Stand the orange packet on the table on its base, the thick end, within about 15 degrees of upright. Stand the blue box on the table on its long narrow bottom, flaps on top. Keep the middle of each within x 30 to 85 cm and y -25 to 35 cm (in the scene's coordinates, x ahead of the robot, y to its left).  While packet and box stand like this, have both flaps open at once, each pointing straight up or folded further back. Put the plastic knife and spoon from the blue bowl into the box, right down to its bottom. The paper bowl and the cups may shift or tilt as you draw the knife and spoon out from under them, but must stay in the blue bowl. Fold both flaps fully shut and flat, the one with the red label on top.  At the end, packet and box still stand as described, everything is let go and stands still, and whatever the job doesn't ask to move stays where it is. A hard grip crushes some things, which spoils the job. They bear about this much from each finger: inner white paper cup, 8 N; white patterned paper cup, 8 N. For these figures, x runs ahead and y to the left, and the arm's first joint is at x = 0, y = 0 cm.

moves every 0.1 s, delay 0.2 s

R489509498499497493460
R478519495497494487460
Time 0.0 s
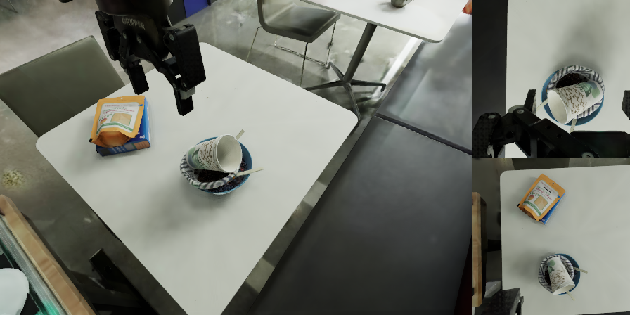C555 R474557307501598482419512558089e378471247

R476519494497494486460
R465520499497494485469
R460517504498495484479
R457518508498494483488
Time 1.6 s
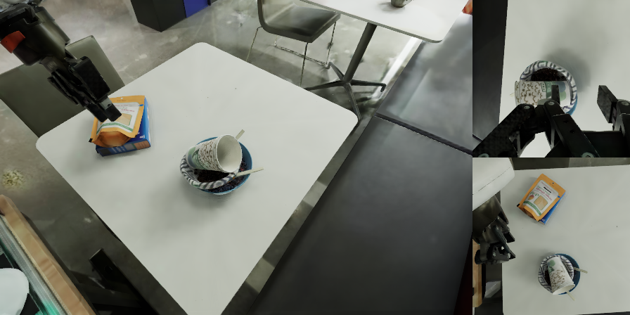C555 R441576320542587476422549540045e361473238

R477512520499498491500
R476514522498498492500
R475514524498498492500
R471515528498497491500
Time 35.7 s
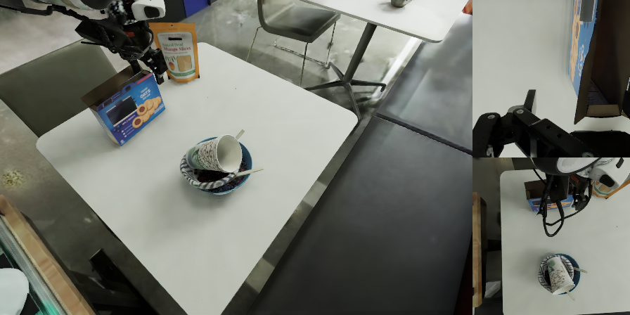C555 R435607388498600500415499553089e403486288

R498495507
R502482505
R504470504
R507461506
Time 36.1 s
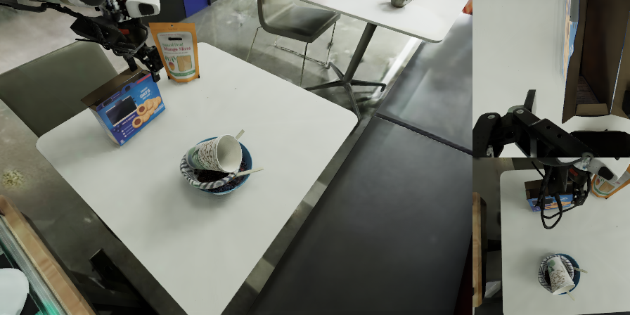C555 R433606390499600499416500554089e402485288

R509456507
R506465506
R502477505
R498488503
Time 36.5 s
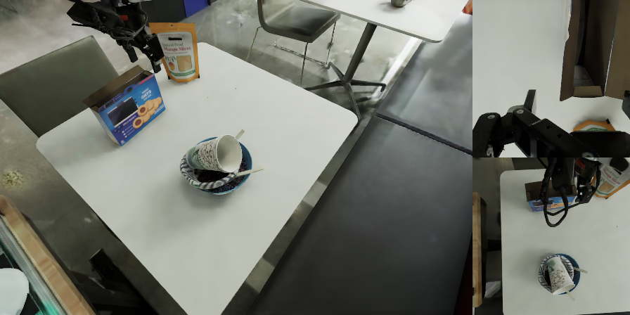C555 R436598391501600499416501555089e401484287

R497494503
R497496502
R498497502
R499497501
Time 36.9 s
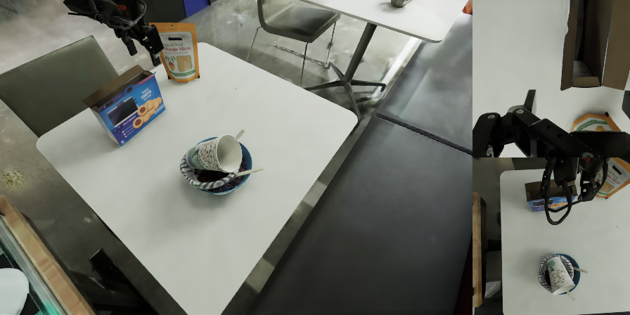C555 R436594391500600499417501555089e400484286

hold
hold
hold
hold
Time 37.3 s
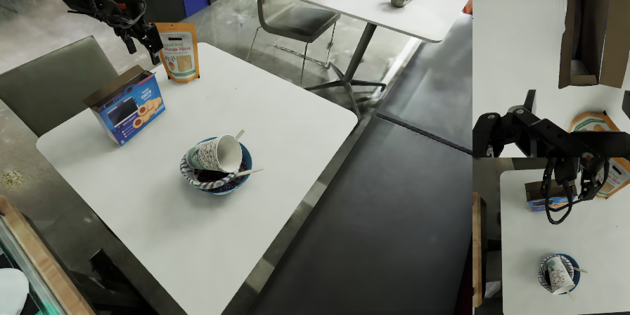C555 R436594392500600499417500556089e400484286

hold
R513496496501502498460
R527493492502505496460
R537490490503506494460
R544493485504507494460
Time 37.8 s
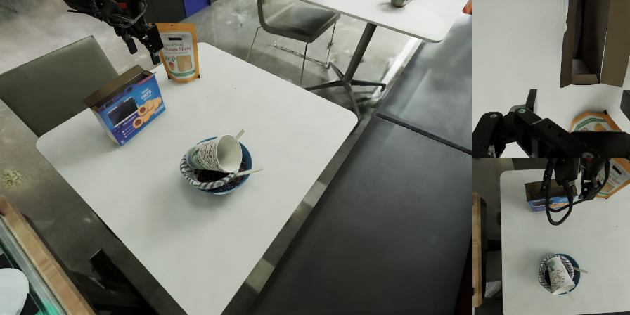C555 R437593391500600500417500556082e400483286

R547498482504506493464
R546502479504505493473
R544507476503504494483
R543509473503504494492
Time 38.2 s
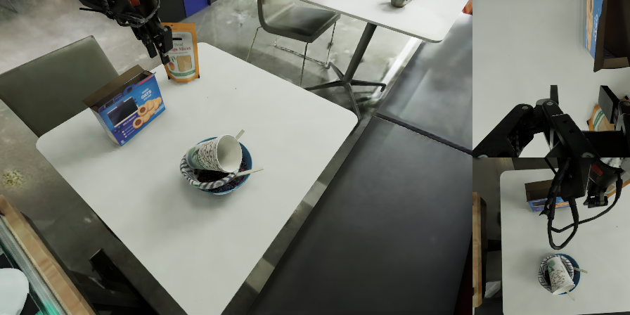C555 R449590388503600502421501562043e401483283

R541510473502504494500
R540511472502504494500
R540511472502504495500
R538511472502503495500
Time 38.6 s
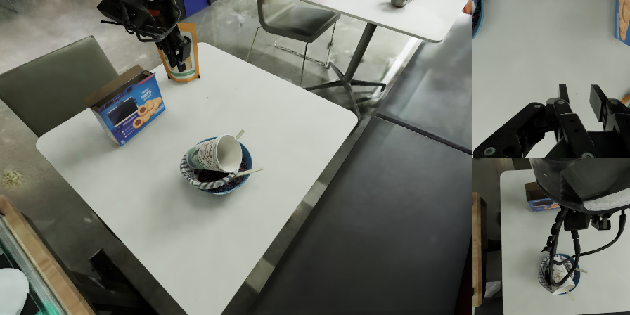C555 R462592381506600504425502566030e403482281

R539512472503503495500
R538513471503503495500
R536514472503503496500
R536516472502503496500
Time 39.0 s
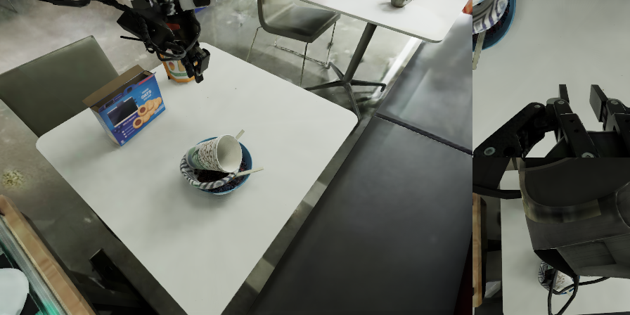C555 R476595372509599506428502570030e406482279

R536517472502504497500
R535518474503504497500
R535521475503504498500
R534523476503504498500
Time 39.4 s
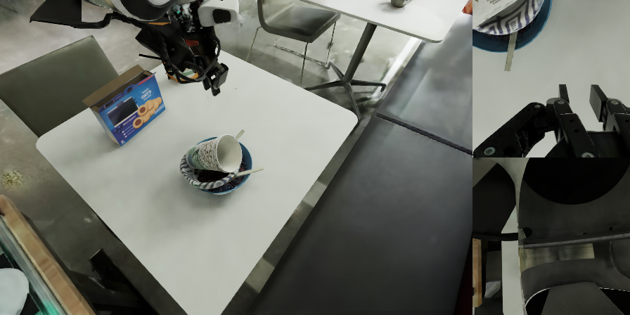C555 R485597364511599506431503572030e408482277

R532523478503504499500
R524520485502503499500
R519520488502504499500
R515518492502504499500
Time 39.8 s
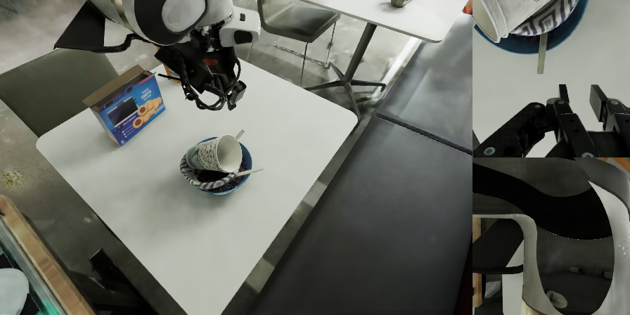C555 R495601355512599507435502576030e411484276

R514518493503504499500
R513517494502504499500
R512516494502503499500
R510515495502503498500
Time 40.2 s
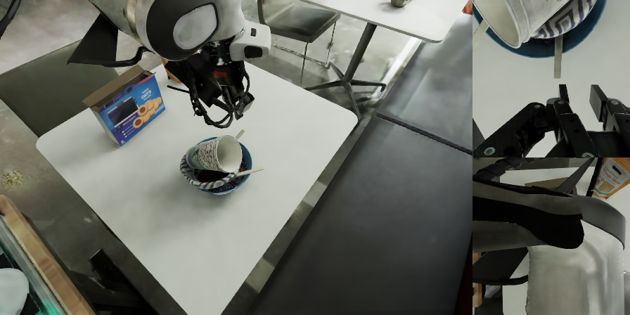C555 R499604351511599507438501578030e414485276

R509513496502503498500
R508513496502502498500
R508513496502503499500
R507512497
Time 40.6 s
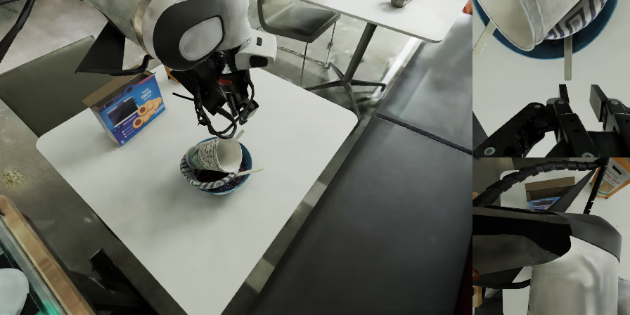C555 R502606349512599508440501580030e415486275

R506511498
R504510500
R503509502
R503508502
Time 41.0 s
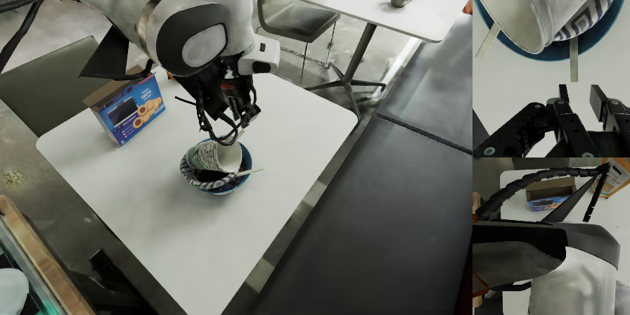C555 R503608347511599508442500581030e416486275

R503508502
R502508501
R501506501
R500503501
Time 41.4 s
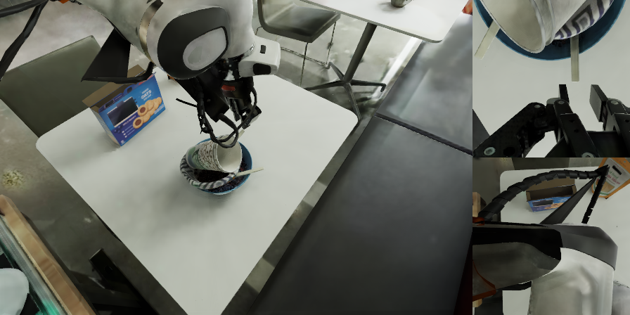C555 R503609348512599509442500581030e416486276

hold
R499498501
R500498500
R500498500
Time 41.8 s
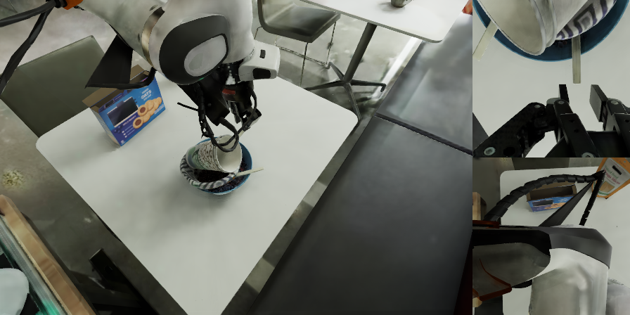C555 R504610348513599509442500581030e417487276

R500498499
R500498500
R500498500
R500498500
R500498500
R500498500
R500498500
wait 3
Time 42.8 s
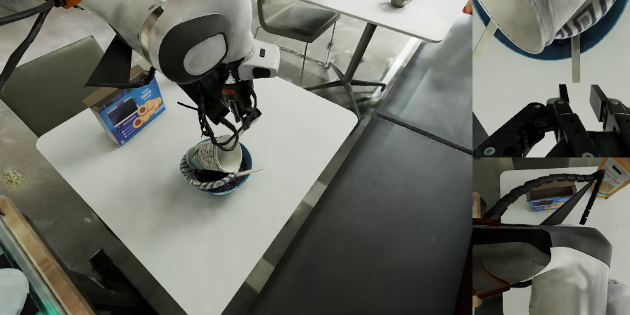C555 R504610348513599510442500581030e417487276

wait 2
R499509501
R499516503
R499520504499500500500
R501524504
R503524504
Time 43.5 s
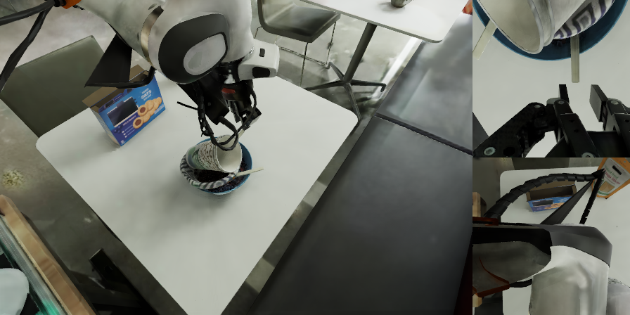C555 R503610348513599509442500581030e417487276

R506522504
R507519503
R508517503
R508516504
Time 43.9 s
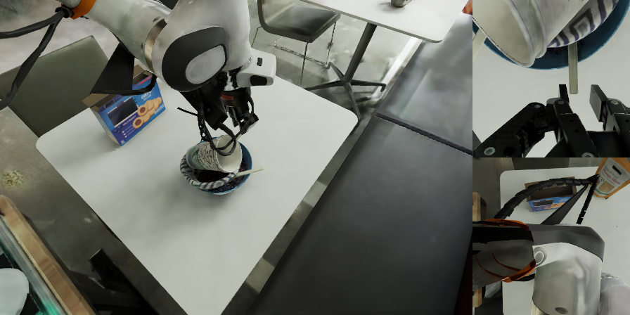C555 R502615349512599509442500581030e418489278

R508516504
R508514504
R508511504
R508509504
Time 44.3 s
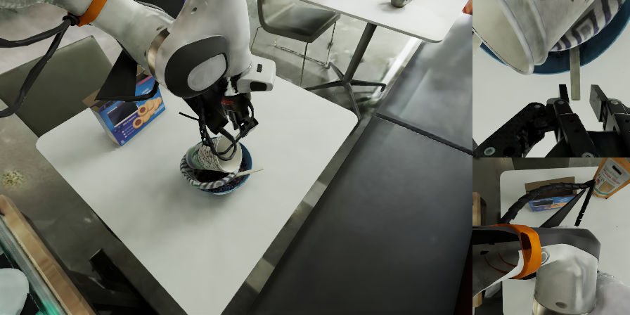C555 R502618349511599509442499581030e420490279

R508507504
R508507504
R507506503
R505505502
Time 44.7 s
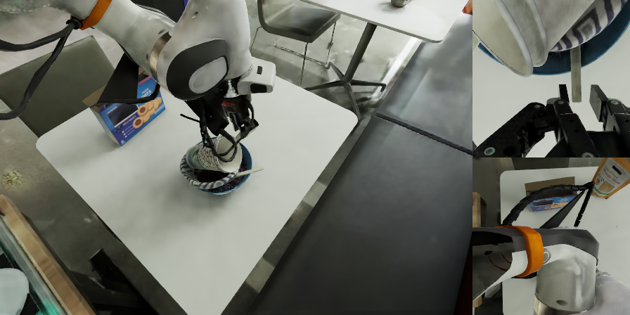C555 R503619349512599509442500581030e420491279

R503503501
hold
hold
R499498500
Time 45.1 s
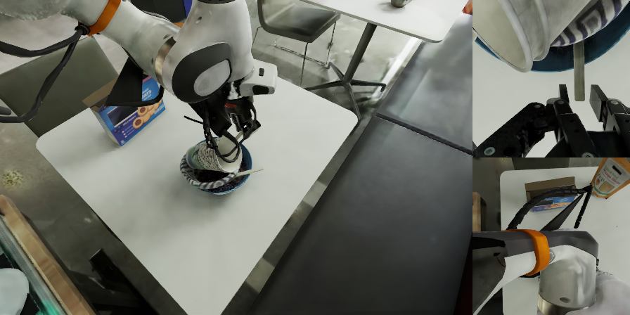C555 R505621350513599509442500581030e422492280

R499498500
R498499499
R498499499
R498499499
R498499499
R498499499
R498499499
R498499499
R498499498
R498499498
R498499498
R498499498
R498499498
R498499498
R499499498
R499499499
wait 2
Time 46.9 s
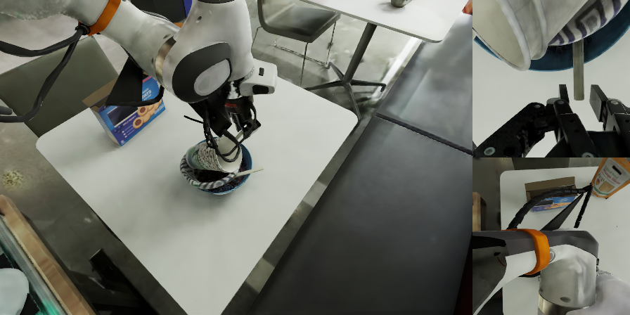C555 R504621350513599509442501581030e422492280

hold
hold
R500500500500500500470
R500500500500500500470
R500500500500500500473
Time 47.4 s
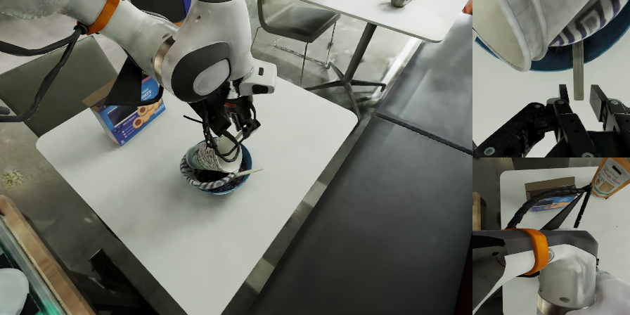C555 R504621350513599509442501581029e422492280

R500500500500500500483
R502499501500500500491
R503498502500500500491
R507493505500500500491
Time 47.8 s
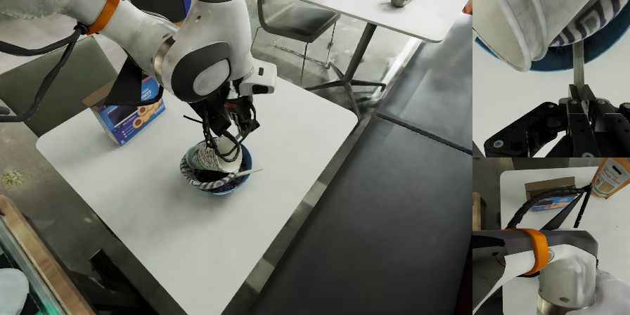C555 R504621350513599509442501581009e421492280

R511489508501500499491
R517482511502500498491
R520478514502499497491
R523474516503499496491
R524471517504499495491
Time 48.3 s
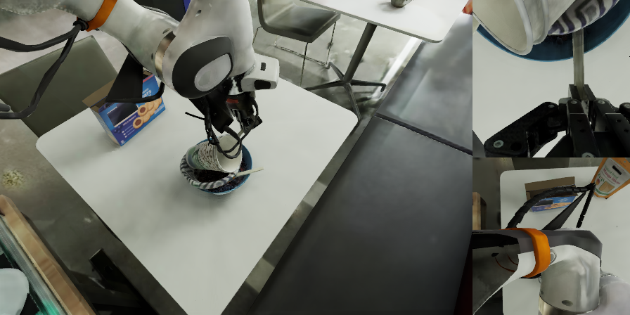C555 R507618351515598510442501581009e421492280

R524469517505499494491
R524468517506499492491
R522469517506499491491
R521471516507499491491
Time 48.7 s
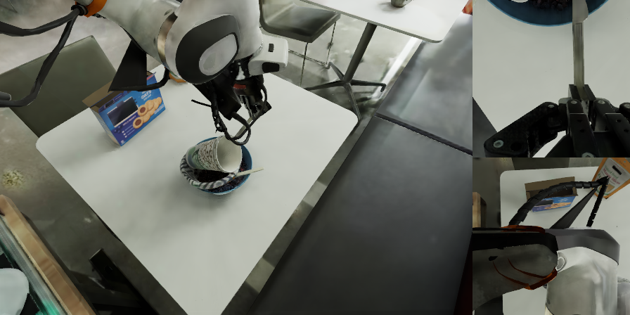C555 R512609355520597514442501581009e420491279

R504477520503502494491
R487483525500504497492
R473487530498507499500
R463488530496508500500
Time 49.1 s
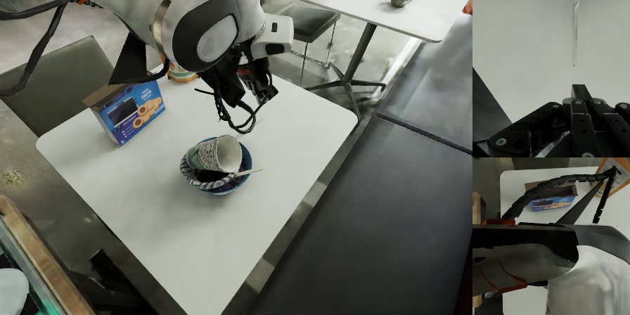C555 R516600359528594519443500582001e418489279

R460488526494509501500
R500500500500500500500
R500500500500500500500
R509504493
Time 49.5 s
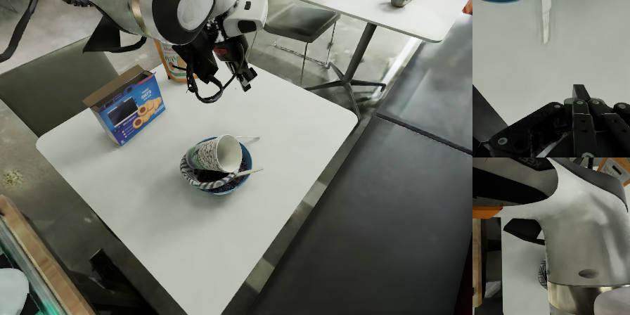C555 R505597369529595514448503586000e413487282

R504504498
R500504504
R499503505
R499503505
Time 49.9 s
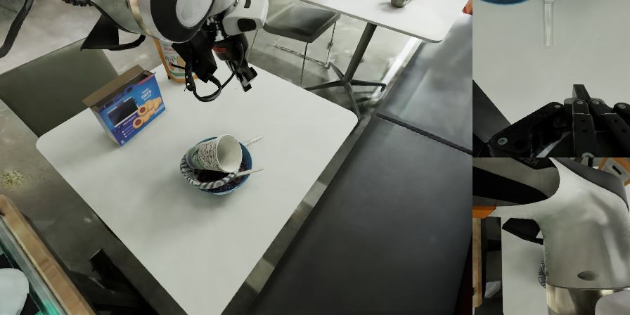C555 R507597367529595513449504586000e412487282

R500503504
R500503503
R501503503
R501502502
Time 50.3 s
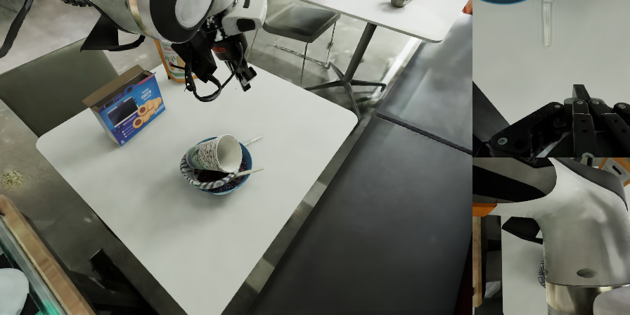C555 R506597367529595514449503586000e412487282

R501502502
R501501501
hold
hold
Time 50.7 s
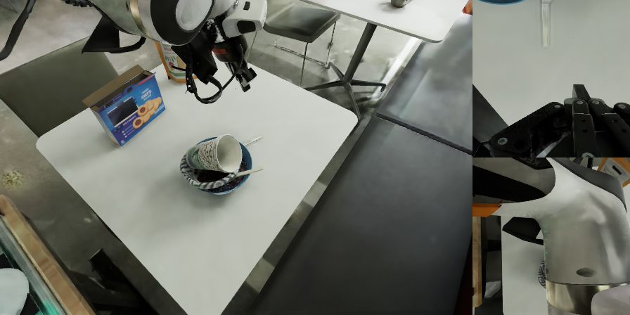C555 R506597367529595514448503585000e412487282

R501499501
R502499501
R504513497498499501535
R506527492496498502535
R508535490495498503532
R513542490494498505523
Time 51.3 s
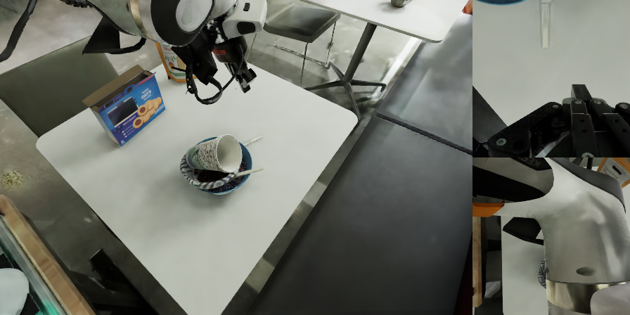C555 R506600367528595514447503585012e414488283

R519544491494499507514
R520541493494499507505
R522541495493500510500
R521541497493500512500
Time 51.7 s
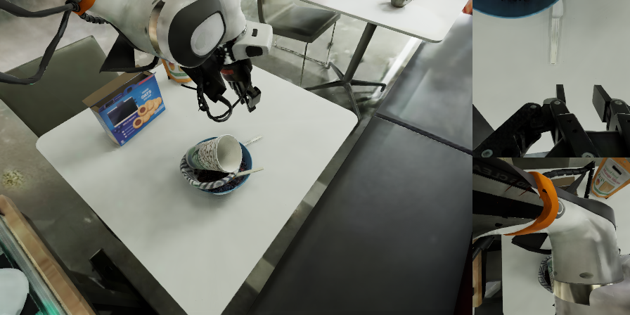C555 R508611364524597510446505584036e418493285

R520538499493500512500
R519534501493501513500
R516530502494501513500
R514525504495501512500
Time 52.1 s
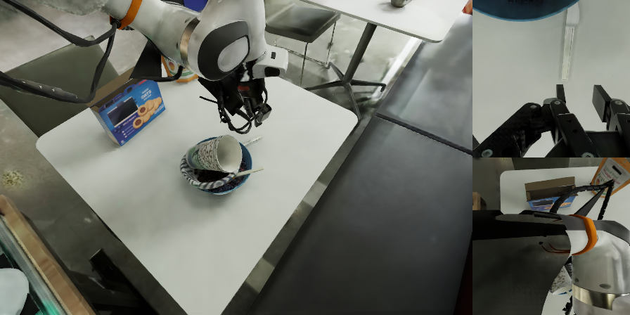C555 R514624361512599503445504584036e427503289

R512520504496501511500
R509513503497501508500
R507511503497501508500
R504509502497501508500
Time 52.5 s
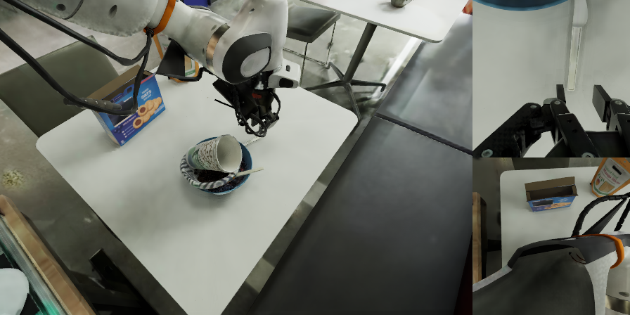C555 R516630361502600499446502584036e433512292

R502509502496501508500
R502509502496502508500
R503510502496502509500
R503509502497501508500
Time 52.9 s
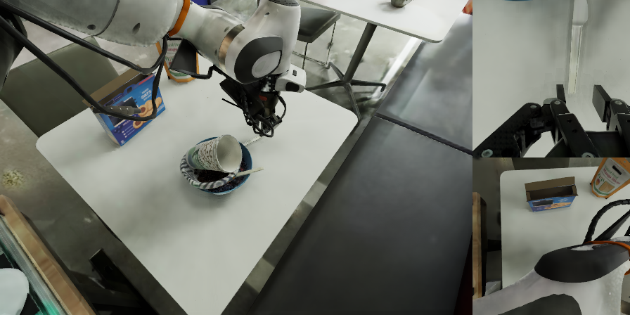C555 R517633362495600497446500584036e436518293

R504507501498501505500
R504504500498501503500
R502501500
hold
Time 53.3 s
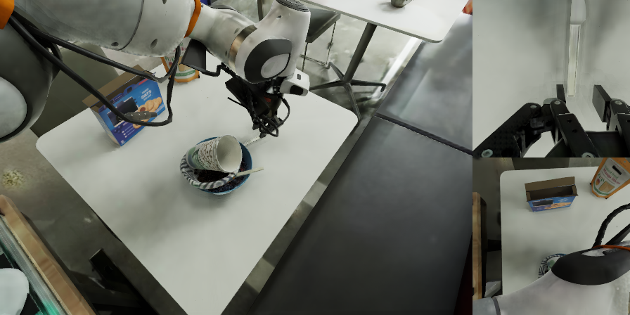C555 R517636363489599495447498585036e438524294

R500498499
R499498498
R500499498
hold
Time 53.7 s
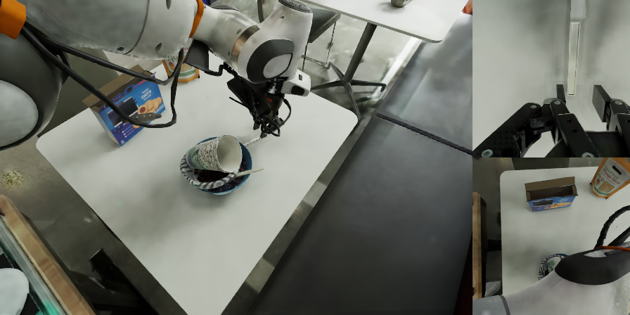C555 R517636363488599495447498585036e439526295

hold
hold
hold
hold
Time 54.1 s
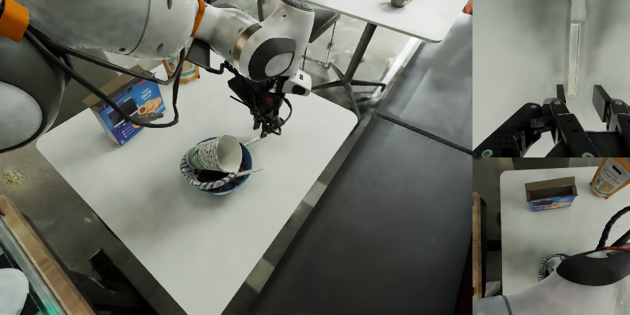C555 R517635363487599494447498585036e439527295

hold
hold
R500502498
R500505497
R500508497498501499500
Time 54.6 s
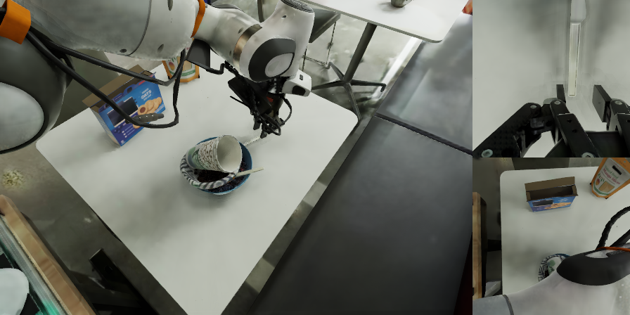C555 R517636363487599494448498585036e439527295

R500510496
R501509496
R502508497
R503507498
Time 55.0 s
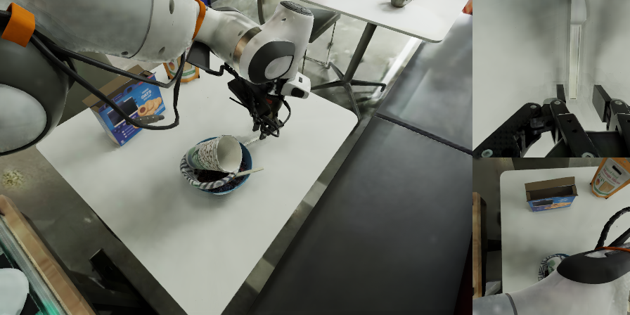C555 R517637362486599493448499586036e439528295

R504506499
R504505499
R505505499
R505505500
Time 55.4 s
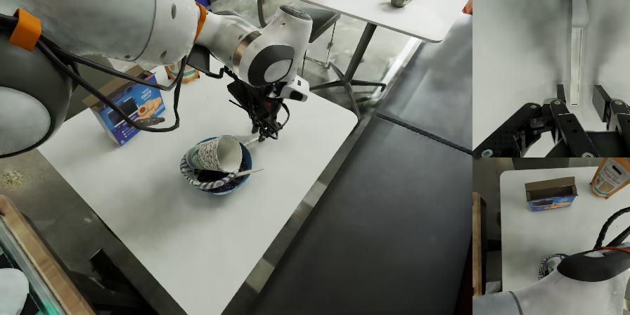C555 R516639362486599493449499586036e439529295

R505505500
R505506500
R505506500499500497500
R506506500499500497500
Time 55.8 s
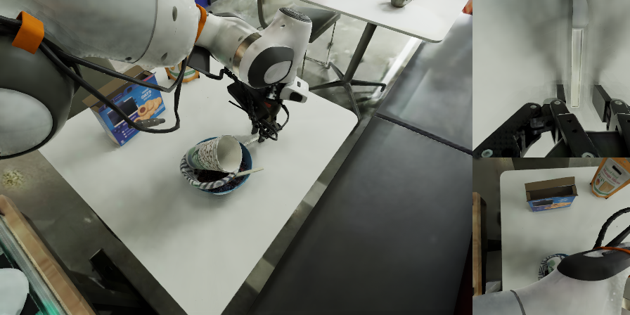C555 R516640362485599493449499586036e439529295

R506506500499500497500
R506507500
R500500500500500500500
hold
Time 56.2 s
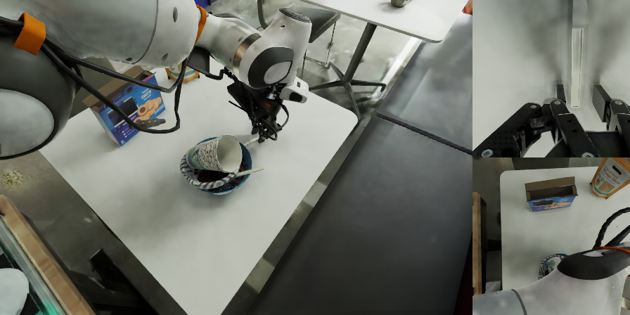C555 R516640362486599492449499586036e439529295

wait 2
R500500500500500500465
R500500500500500500465
R500501500500500500468
R499502500500500500478
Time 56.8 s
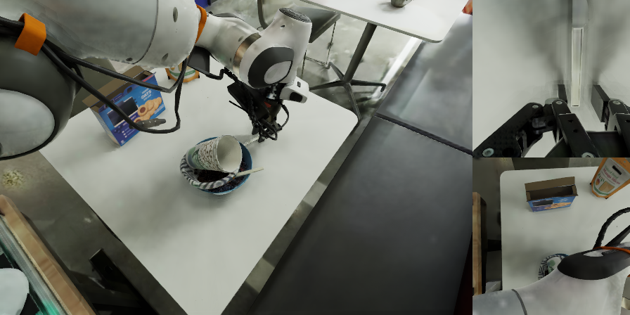C555 R516640362486599493449499586023e439529295

R499502500500500500487
R499502500500500500492
R500495500501500499492
R500489500501500498492
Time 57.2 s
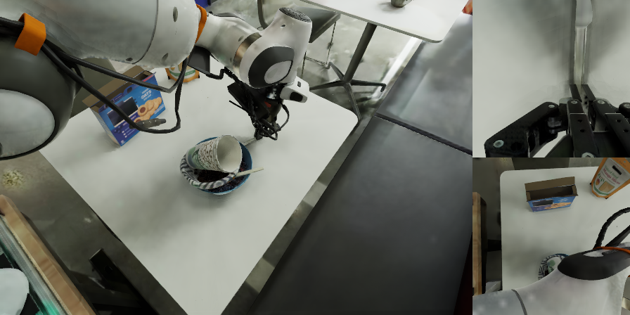C555 R516640362486599492449499586009e439529295

R495478509504500493492
R490467518507500488492
R475462516509501487492
R459461509509501488492
R449463500509501489492
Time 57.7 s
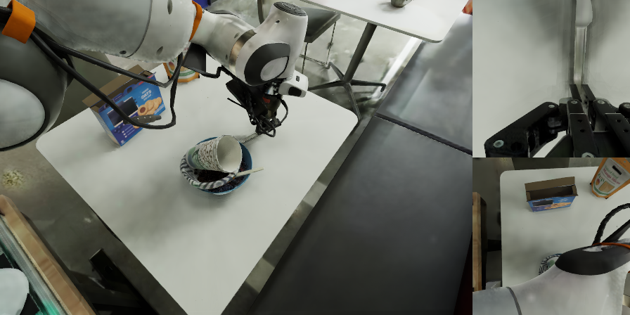C555 R517637367492600497449498586009e438525295

R455471492506501493492
R447465488507503491492
R440458489508504487492
R433448489509507483492
